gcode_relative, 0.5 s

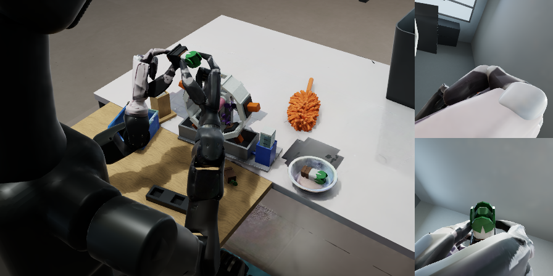R 427 15 368, -12 62 77, 94 -17 29, 26, tips -14 89 167, -12 131 174, -20 98 121, -39 101 117, -57 106 111. L 441 71 345, 68 -61 41, -17 41 90, 19, tips 8 103 163, 7 145 175, 24 114 117, 31 107 108, 55 106 110. Camera -214 -485 834, 62 44 -65, 57 -82 -2

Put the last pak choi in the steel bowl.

T1 G91 G1 X-4.9 Y-14.8 Z6.7 A0.0 B-0.1 C-0.1 S0.0
T2 G91 G1 X-0.6 Y-0.2 Z0.4 A0.0 B0.1 C0.1 S0.0
